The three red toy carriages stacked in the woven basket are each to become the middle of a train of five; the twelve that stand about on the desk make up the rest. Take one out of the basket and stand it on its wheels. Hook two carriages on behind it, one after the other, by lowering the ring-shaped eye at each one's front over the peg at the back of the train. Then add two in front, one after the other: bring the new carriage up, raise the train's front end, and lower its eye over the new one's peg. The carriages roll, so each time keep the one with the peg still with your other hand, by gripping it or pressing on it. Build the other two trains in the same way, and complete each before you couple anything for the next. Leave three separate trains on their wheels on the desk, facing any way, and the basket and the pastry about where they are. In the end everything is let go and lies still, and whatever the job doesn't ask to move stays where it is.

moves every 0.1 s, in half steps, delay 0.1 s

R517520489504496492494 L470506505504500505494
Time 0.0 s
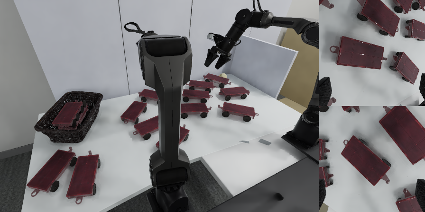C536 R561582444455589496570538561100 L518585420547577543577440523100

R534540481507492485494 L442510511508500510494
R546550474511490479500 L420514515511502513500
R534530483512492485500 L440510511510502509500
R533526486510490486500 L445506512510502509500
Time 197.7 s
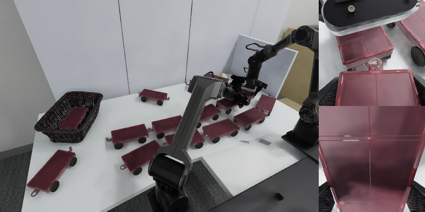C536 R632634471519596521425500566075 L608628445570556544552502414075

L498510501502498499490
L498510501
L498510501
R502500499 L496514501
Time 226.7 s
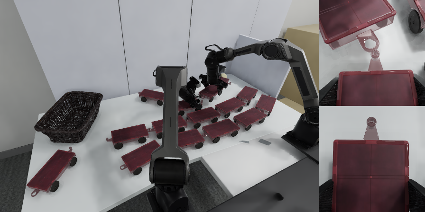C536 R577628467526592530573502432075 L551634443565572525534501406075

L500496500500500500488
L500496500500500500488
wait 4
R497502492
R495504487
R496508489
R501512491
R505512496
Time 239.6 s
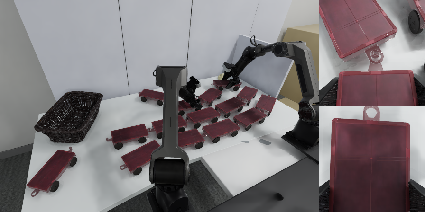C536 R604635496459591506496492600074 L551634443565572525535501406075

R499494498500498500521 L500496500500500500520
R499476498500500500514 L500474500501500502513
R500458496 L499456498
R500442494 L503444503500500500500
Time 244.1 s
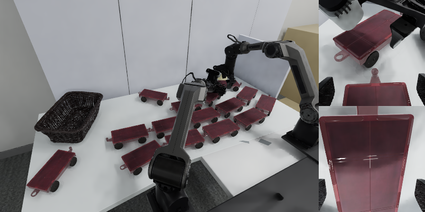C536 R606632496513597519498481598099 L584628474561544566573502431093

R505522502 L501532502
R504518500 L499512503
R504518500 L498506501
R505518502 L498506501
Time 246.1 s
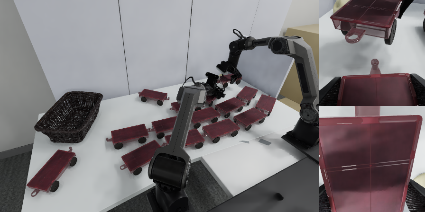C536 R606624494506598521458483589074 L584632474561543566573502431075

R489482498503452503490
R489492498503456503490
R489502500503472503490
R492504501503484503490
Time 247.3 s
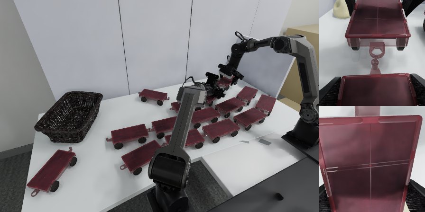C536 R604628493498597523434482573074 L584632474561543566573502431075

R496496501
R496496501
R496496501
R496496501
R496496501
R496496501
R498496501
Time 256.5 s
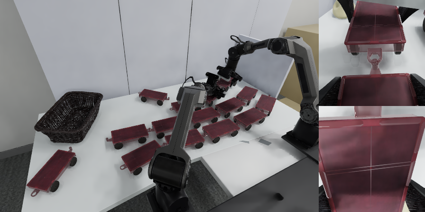C536 R604630494505597526433484572074 L585632474561543566573502431075

hold
R498498501
R498502501
hold
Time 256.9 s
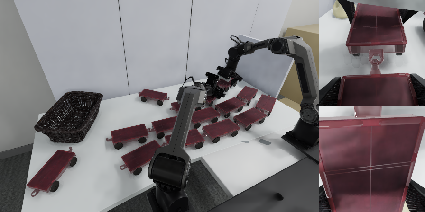C536 R604631494505597525433484572074 L585632474561543566573502431075

hold
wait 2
R502502499
R502504499
R502506499
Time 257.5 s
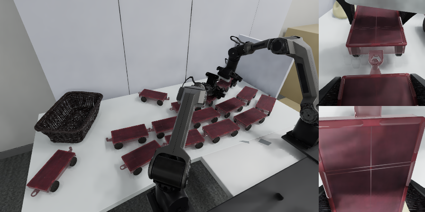C536 R604631494505597526433484572074 L585632474561543566573502431075

R501506502
R501506502
R501504502
hold
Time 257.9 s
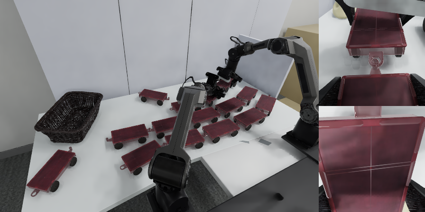C536 R604632494504597526433484572074 L585632474561543566573502431075

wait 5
R502500499499500498490
R503504501
R501508502
R501508502
R501508502
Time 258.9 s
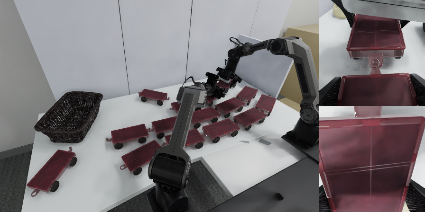C536 R604633494505597525433484572074 L585632474561543566573502431075

R500506500
R501506502
R500504500
hold
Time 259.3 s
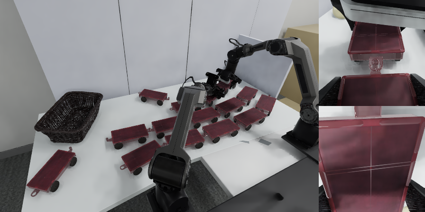C536 R604634494505597525433485572074 L585632474561543566573502431075

hold
hold
hold
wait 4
R501500497500500500527 L500498500500500500514
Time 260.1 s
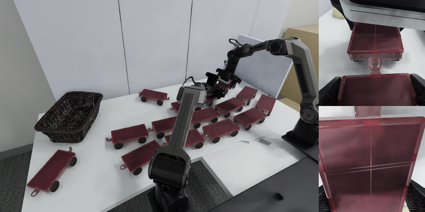C536 R604634494505596526433484572074 L585632474561543566573502431075

R502496499500500500527 L500496500500500500513
R503474497500500500512 L500474500500500500508
R505450496 L499454498
R503432490501502502500 L497434499502500499500
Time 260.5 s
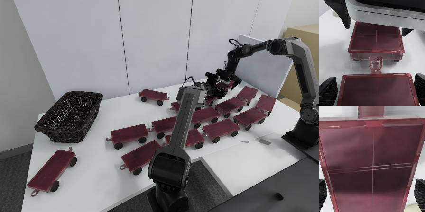C536 R604634494505596526433484572096 L584632474561545566573501432086

R499424485497502503500 L496410500503500497500
R483438470493506511500 L477410500494498489500
R465452457492512518500 L457424499486494484500
R455466448491514522500 L443446496476492481514
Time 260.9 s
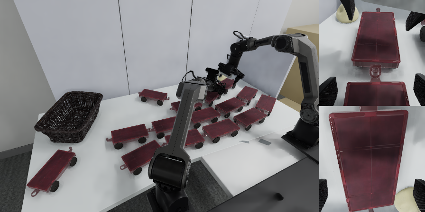C536 R604624492503597526435483574095 L583624473561546565574497433086

R449478438487516524500 L432460495472490483514
R449482436486516525500 L431468493470490483507
R449484436486518525500 L434472490470488483500
R449486436486516525500 L436472489469486486500
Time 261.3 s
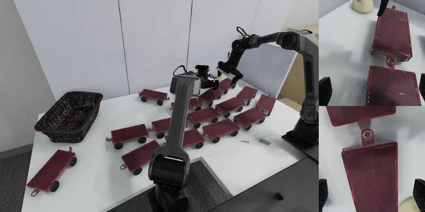C536 R598620483494598520444480580095 L571622472560551562579479442099

R447488437486516525500 L436472489470486488500
R445490439487516524500 L436472489469484490500
R443492444487516524500 L436472488469482492500
R443492444487514524500 L434474488469478492500
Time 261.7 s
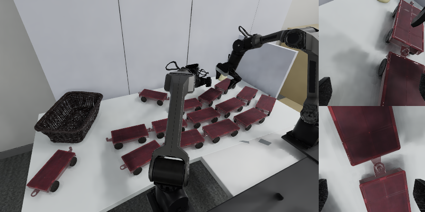C536 R590620472484598513454481587095 L560622471557559557582463457099

R441490445486514525500 L432474489472476493500
R439490446486514525500 L432476489473474495500
R438490448485512523500 L432476489473474497500
R436490449485512523500 L432476489473472497500
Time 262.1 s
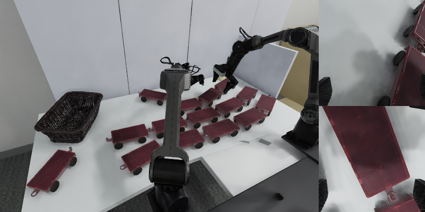C536 R582620463474596506463484591095 L548622469550568554586454477099

R437490451485510523500 L430476490474470499500
R435490452486510520500 L429472492477468500500
R432490455486508520500 L430468494479468501500
R431488457485506518500 L430466496481466501500
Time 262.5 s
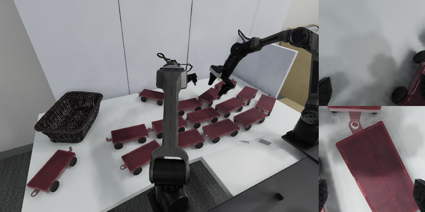C536 R573620454465594500469488594095 L537623467541577549588452502099

R430488460485506518500 L430466494482464503500
R429492462485504516500 L428466495482462503500
R425494466487504516500 L428466495484460504500
R422494469488502515500 L425466494487458505500
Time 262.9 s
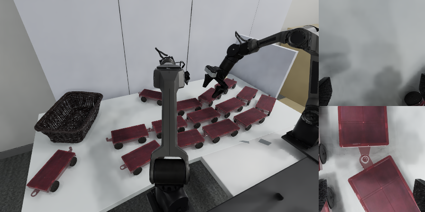C536 R563619447457590494472493596095 L525623465529584546585455528099

R421492472488502515500 L425468494487458505500
R420490474490500512500 L427468493489458506500
R420490474490500512500 L427468493489456506500
R422490473492498512500 L426470491492456507500
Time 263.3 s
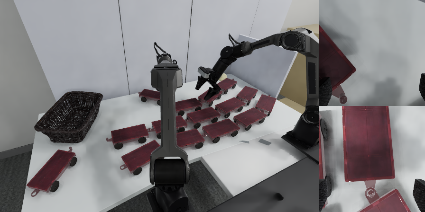C536 R552619443452587489473497596095 L514623463516589542576462553099

R421492472491496510500 L426470491493456509500
R421492472491496510500 L426474491495456508500
R423492471493496509500 L427474493496456508500
R425492470492494507500 L433478493498458507500
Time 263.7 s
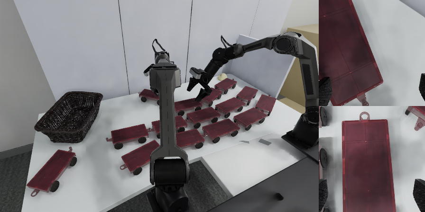C536 R540619439449585486471499596095 L503622462501592539561468573099

R429492471492494507500 L440482492499462509500
R449492478493496505500 L459484494500476506500
R458494479495496504500 L466484495500480506500
R459494481495496504500 L471484496500482506500
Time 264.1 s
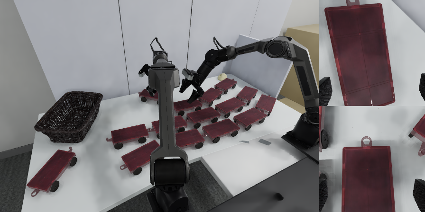C536 R531620436447583483470500595095 L494622460491593537546471584099

R461494482495494504500 L471484496500484504500
R466494483497494503500 L473484497501486504500
R472494483497494503500 L478482498501490504500
R475492484497496503500 L480482499501490504500
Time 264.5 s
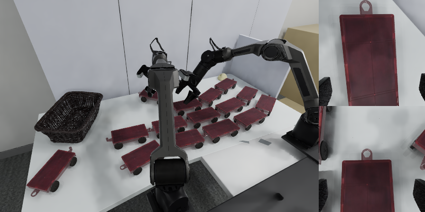C536 R526620434446582482468500595095 L491622460486593535539473588099

R477494485 L482484498501492504500
R475494486 L487484499
R475494486496496501500 L489482500
R478494487496494501500 L494482500
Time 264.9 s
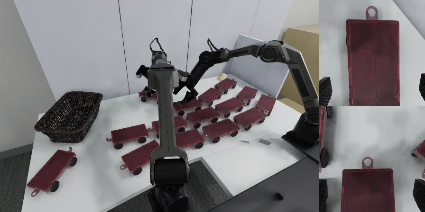C536 R522620433446582481468500595095 L489622459484593534535473590099

R486494490 L494482500
R493494492 L494482500
R495494493 L494482500
R493494494 L496484501
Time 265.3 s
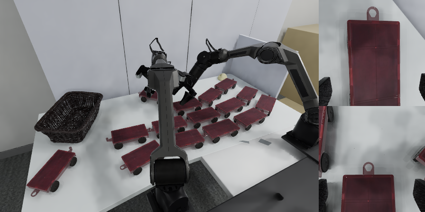C536 R521620432446582480466501594095 L489622459483593534535474590099

R493494494 L496484501
R496494495 L499486503
R498496494 L499490503
L499494503
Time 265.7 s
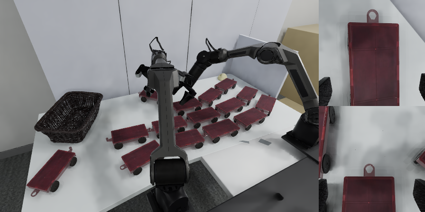C536 R521619432446581479465501594095 L489621459483592534535473590099

hold
hold
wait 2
R498528501 L503528508
R497554499 L504558518
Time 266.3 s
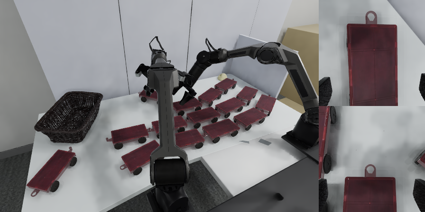C536 R520619431446581478465502594095 L488620460483592535535473590099

R499578498 L507582525500502500500
R500566500 L507572519
R501556502 L507560514
R500548504 L506548517
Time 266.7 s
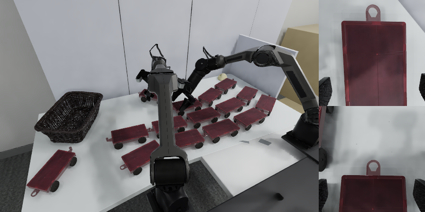C536 R520629430447581477464503593095 L488630462483593533536474590099

R500534504 L506532515
R501522504 L506524511
R503512503 L507516506
R501506504 L507510506
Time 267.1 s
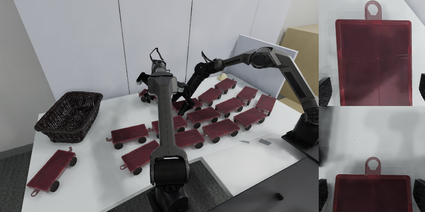C536 R520633430446581477464503593095 L488634463483592534536474589099

R503506503 L508510504
R501502504 L508510504
L505508502502500499463
L506506498500500500463
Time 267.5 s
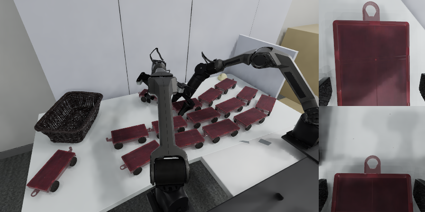C536 R520634430446581478465502594095 L488634464483592535536473589092

L505504496500500500477
R501498502 L502500495498500501490
L502482495498500501490
L502464495498500501490
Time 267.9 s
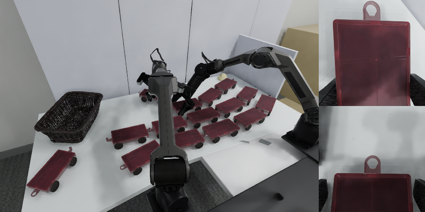C536 R520634430446581478465502594095 L489634464483592535536472589073

R500498500500500500467 L500448487
R500498500500500500467 L497434482500496500490
R500498500500500500482 L490442457502488499490
R500498500500500500489 L485460431502480499490
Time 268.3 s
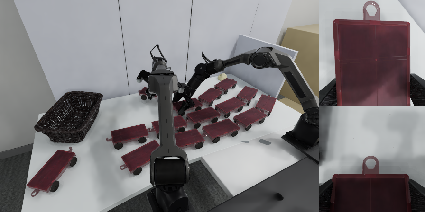C536 R520634430446581478465502594074 L489629461482592534534474590073

R500498500500500500489 L480478418502474499490
R500500500500500500489 L478484418504474499490
L479484420504474500490
L482484422504476500490
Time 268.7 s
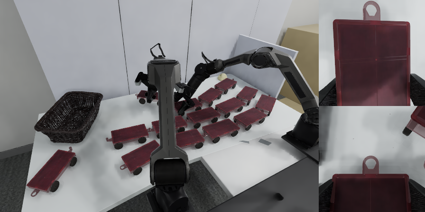C536 R520634430446581478465502594074 L487627447478593530523475594073

L485484448504482500490
L488488455504486500490
L488490457504486500490
L489490466504490500490
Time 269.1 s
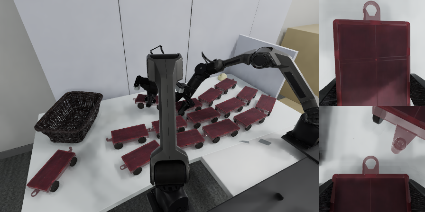C536 R520634430446581478465502594074 L485626437475593528513475596073

L491502476502492499490
L492512484
L493514488503496501490
L495514491
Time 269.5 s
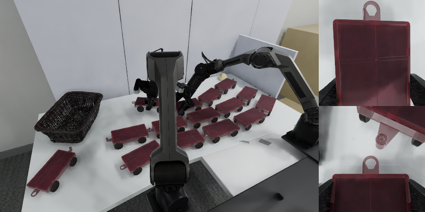C536 R520634430446581478465502594074 L485628433474593528510474596073

L494512496
L495512498
L494514496
L493516494
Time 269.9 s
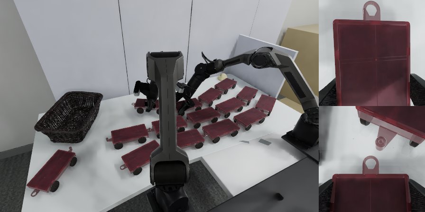C536 R520634430446581478465502594074 L485630433473592529509473596073

L493518494
L496516495
L496510495
L494506496
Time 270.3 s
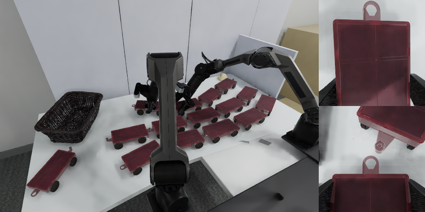C536 R520634430446581478465502594074 L485632433473592529509473596073

L493502494
L493502494
L493500494
L496500495
L497500497
hold
